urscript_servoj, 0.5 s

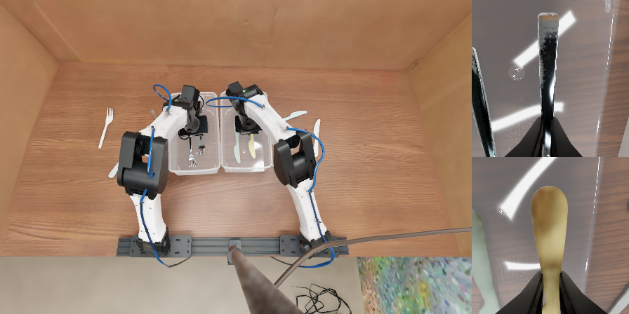R joints 29 142 123 -75 10 27, 420 -61 39, 1 -20 -98, 2 -98 20, 15. L joints -11 122 84 -41 10 -16, 421 140 28, 15 -20 -97, 6 -98 21, 7. Camera 26 37 899, 32 -4 -95, 0 -100 4
servoj([0.5072, 2.4826, 2.1423, -1.3140, 0.1773, 0.4766]) # right
rq_move(215) # right
servoj([-0.1836, 2.1342, 1.4685, -0.7241, 0.1691, -0.2822]) # left
rq_move(235) # left

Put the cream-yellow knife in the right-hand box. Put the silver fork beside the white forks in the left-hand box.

servoj([0.5211, 2.5186, 2.1440, -1.3130, 0.1890, 0.4747]) # right
rq_move(255) # right
servoj([-0.1976, 2.1295, 1.4354, -0.7096, 0.1683, -0.3041]) # left
rq_move(255) # left
